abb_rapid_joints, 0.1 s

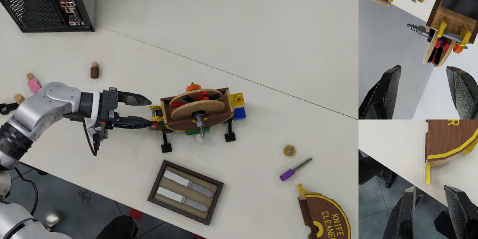R joints 53 -72 -46 -7 40 24 59, 152 -352 80, 43 29 -86, 55 -84 -1, 28. L joints -50 78 -37 5 99 -30 54, 321 119 182, 33 -90 -30, 83 43 -36, 49. Camera 105 -38 942, 28 11 -95, 37 -93 0
T_ROB_R: MoveAbsJ [53.1,-71.9,-46.3,-6.9,39.9,23.7,59.3], vmax, fine, tool0;
T_ROB_R: g_MoveTo 27.6;
T_ROB_L: MoveAbsJ [-50.0,78.0,-37.0,5.3,99.2,-29.6,54.1], vmax, fine, tool0;
T_ROB_L: g_MoveTo 48.5;

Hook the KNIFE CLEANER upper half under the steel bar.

T_ROB_R: MoveAbsJ [50.9,-72.3,-41.2,-6.1,39.4,23.3,56.1], vmax, fine, tool0;
T_ROB_R: g_MoveTo 27.2;
T_ROB_L: g_MoveTo 49.5;
